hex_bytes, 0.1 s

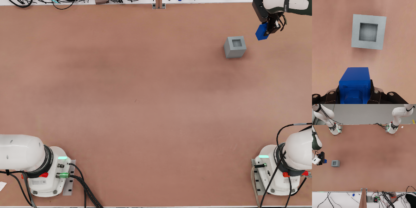R 532 857 719, 6 100 -5, -17 6 98, 47. Camera 1042, -2 93 36, 100 2 0

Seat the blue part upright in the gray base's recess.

90C81081F8477CF850EC6
